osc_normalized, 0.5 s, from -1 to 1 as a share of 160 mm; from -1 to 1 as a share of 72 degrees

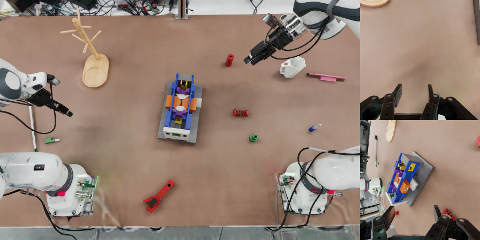R 450 -274 273, -25 64 -72, 36 -63 -69, 70. L 273 529 156, -13 -35 -93, -40 -84 38, 48. Camera -86 22 1039, 34 0 -94, -1 -100 0

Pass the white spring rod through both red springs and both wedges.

[0.000, 0.000, 0.000, 0.000, 0.000, 0.000, -0.66, 0.232, 0.810, -0.019, 0.167, 0.080, 0.286, -0.14]
